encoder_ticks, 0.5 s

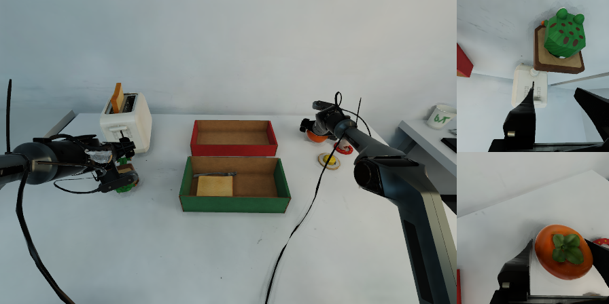R joints 0 150 -134 -27 41 40, 653 -356 38, 61 -30 -73, -44 -90 -1, 87. L joints -2 92 -52 72 23 86, 419 357 126, 69 35 -64, -47 88 -3, 77. Camera 15 32 512, 73 -2 -68, -1 -100 2
2042,3753,520,1739,2519,2504,87,2027,3090,1461,2862,2308,3023,77

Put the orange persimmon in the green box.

2043,3753,521,1736,2515,2510,71,2027,3090,1461,2862,2308,3023,78
